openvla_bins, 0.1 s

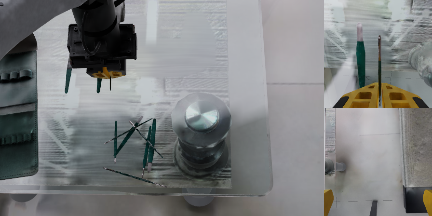R 390 -79 451, 7 -5 100, 100 3 -7, 94. L -85 -60 787, 4 46 88, 100 -4 -3, 1. Camera 696, -6 -44 -89

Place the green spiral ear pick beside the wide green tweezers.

128 128 128 128 128 128 255 128 130 130 128 128 128 0
